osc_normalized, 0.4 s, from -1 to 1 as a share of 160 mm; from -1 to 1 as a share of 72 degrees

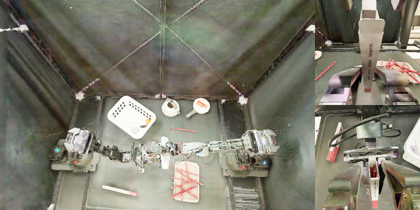R -30 48 242, -2 77 -64, 100 3 -1, 30. L -22 4 142, 4 -100 -5, -100 -4 0, 16. Camera -224 2 1234, 44 1 -90, 3 -100 0

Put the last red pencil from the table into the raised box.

[0.073, -0.224, 0.145, -0.024, 0.085, -0.088, -0.17, 0.000, 0.000, 0.000, 0.000, 0.000, 0.000, 0.99]
